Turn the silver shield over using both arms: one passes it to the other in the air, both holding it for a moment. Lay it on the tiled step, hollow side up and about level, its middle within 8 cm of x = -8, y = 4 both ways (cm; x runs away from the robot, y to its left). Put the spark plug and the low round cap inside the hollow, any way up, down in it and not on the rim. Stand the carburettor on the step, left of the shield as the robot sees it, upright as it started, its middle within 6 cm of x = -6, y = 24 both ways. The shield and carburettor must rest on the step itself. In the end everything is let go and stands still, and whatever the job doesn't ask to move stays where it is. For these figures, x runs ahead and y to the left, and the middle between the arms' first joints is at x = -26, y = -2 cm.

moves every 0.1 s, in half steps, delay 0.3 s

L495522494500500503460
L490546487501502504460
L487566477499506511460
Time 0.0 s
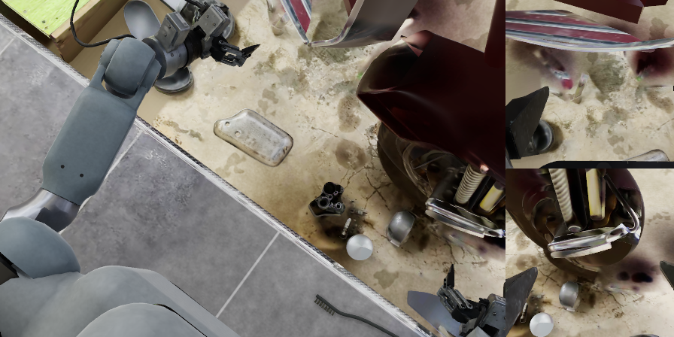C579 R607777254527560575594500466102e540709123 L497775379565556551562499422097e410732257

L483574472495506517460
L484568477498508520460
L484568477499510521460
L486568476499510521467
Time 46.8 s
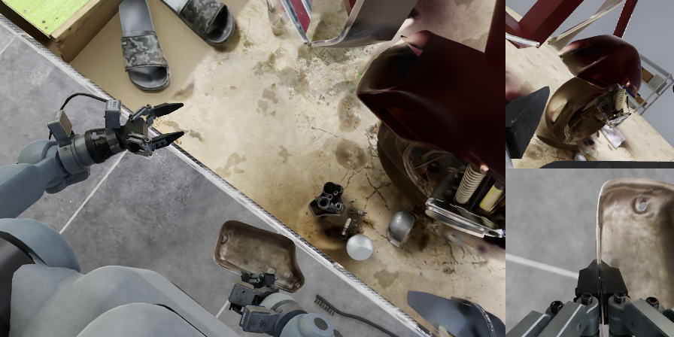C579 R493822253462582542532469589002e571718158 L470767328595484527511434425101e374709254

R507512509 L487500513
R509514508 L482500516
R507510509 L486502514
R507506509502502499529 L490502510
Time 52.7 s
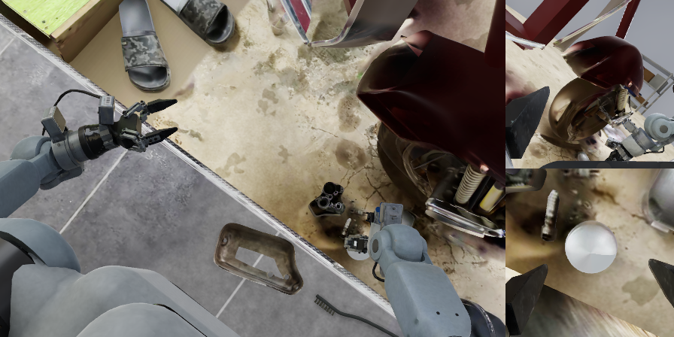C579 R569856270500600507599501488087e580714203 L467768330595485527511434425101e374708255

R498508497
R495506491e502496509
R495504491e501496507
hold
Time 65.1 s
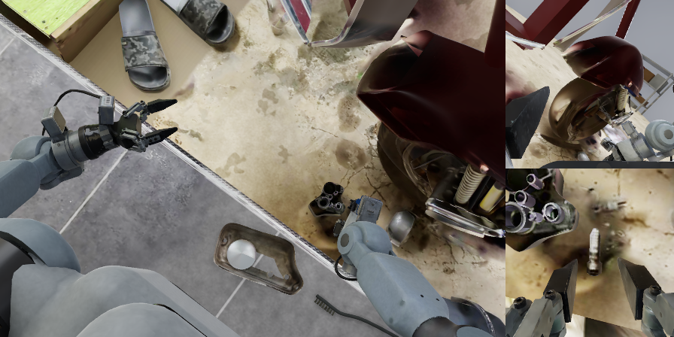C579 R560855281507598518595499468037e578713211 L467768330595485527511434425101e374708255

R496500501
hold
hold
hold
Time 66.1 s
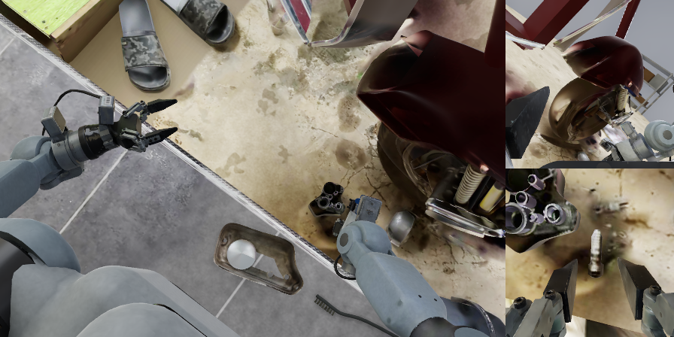C579 R559855281507598519595499468037e576715211 L467768330595485527511434425101e374708255

R500534500491514505500
R500534503492514503500
R507524499493510501500
R506520501497506500500
R502518503
R503518500
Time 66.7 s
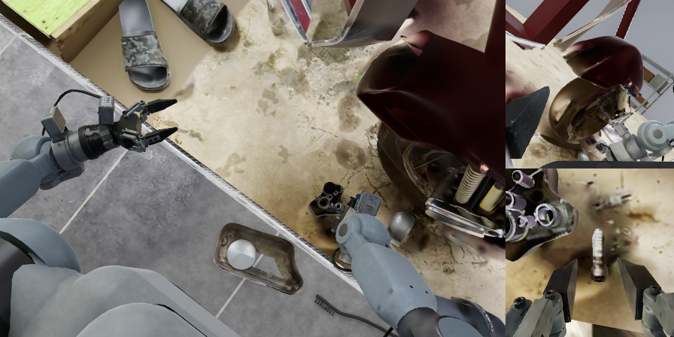C579 R559862281506599512592499460037e570717215 L467768330595485527511434425101e374708255

R501516502
R502516503
R501516502
R503512500
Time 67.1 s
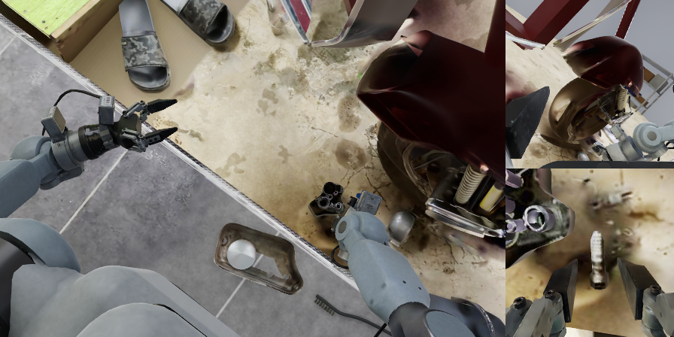C579 R559865282506599512591499460037e567719217 L467768330595485527511434425101e374708255

R503506500
hold
hold
hold
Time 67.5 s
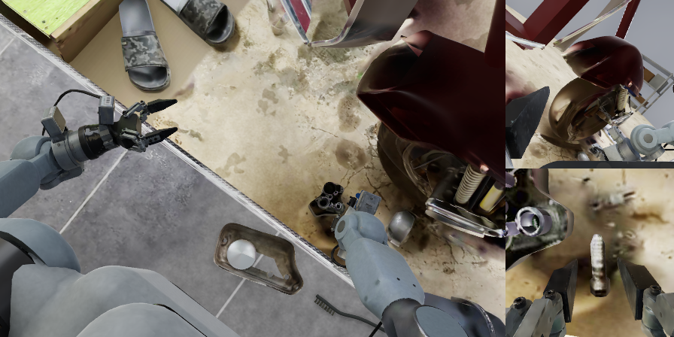C579 R560867282507599512591499459037e564720218 L467768330595485527511434425101e374708255

R498500501498500501463
R498500501498500501463
R501500502500500500475
R501500502500500500485
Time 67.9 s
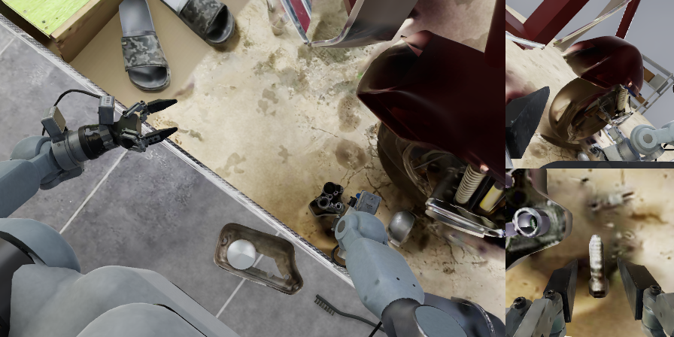C579 R560867282506599512591499460025e564720218 L467768330595485527511434425101e374708255

R501500502500500500485
R501500502500500500485
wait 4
R500472500
R500444497
R496412501
R482394504504498505490
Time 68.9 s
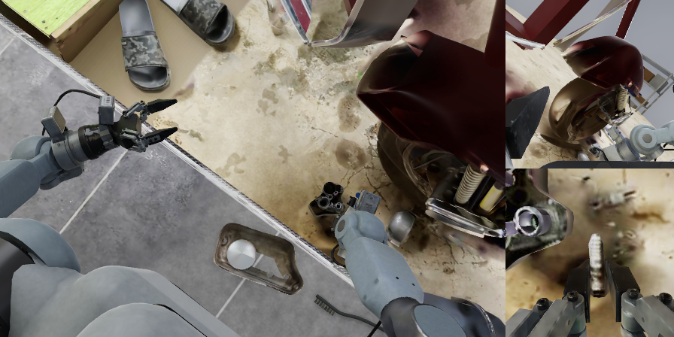C579 R559866281507599511591498459015e567718217 L467768330595485527511434425101e374708255

R471384502508496517490
R469382499511496527490
R469382493512496529490
R462384494512494529490
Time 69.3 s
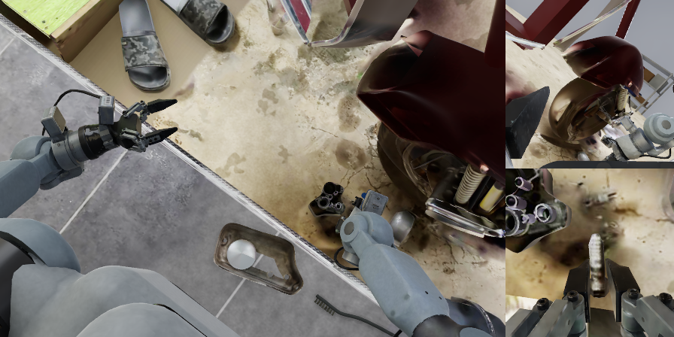C579 R558847279503599513591502460015e581711207 L467768330595485527511434425101e374708255

R448390485513494530490
R445394482513494530490
R443416476510496525490
R445434482509496521490
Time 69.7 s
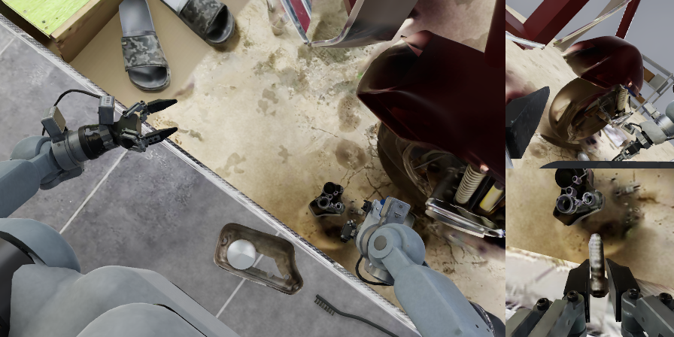C579 R552825276483596521590524463015e594700194 L467768330595485527511434425101e374708255

R441450480508496519490
R443460476506498518490
R438472473508498519490e507486479
R435482469508496519490e505490483
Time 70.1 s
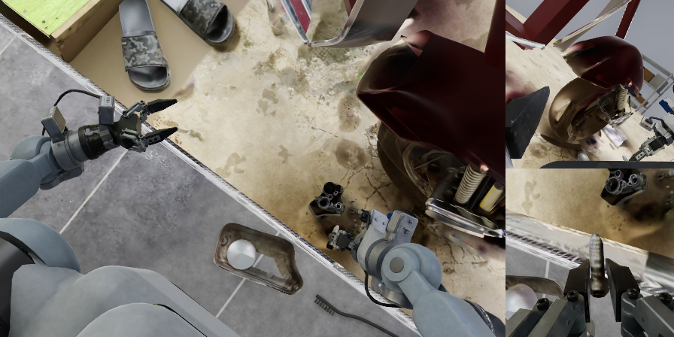C579 R541812272467591526585541468015e599693184 L467768330595485527511434425101e374708255

R437496465505496516490
R437502468506498518490
R432516465505496519490
R437526465504496518490
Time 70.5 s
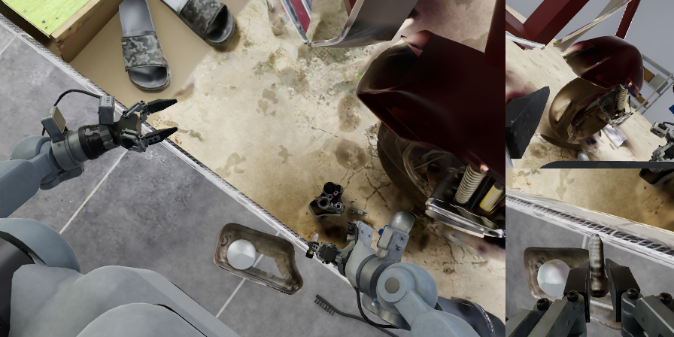C579 R529807267455584530580553471015e600692180 L467768330595485527511434425101e374708255

R447538471504498515490
R456540476504498512490
R471534479502498509490
R483530488
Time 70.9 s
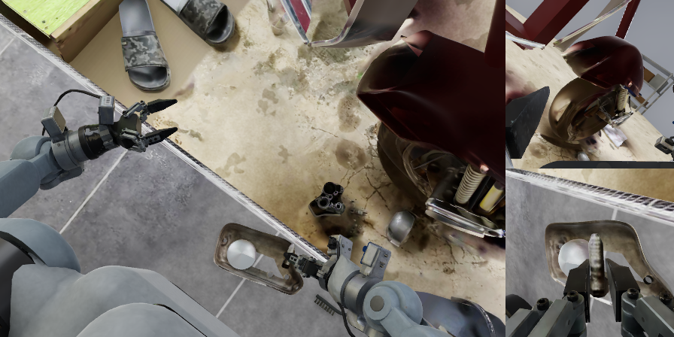C579 R516811262444576533573564476015e597696178 L467768330595485527511434425101e374708255

R489532493
R489528493
R492524493
R493520495
